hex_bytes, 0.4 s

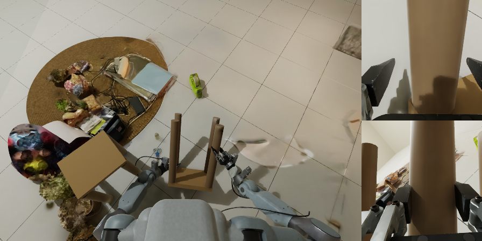R 203 1108 324, -54 12 83, 74 53 41, 43. L -45 1405 296, 62 62 48, 79 -46 -41, 85. Camera 1458, -1 91 41, 100 1 0

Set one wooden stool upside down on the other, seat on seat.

800800800800800800FFF80680680C7F57F37FADF1
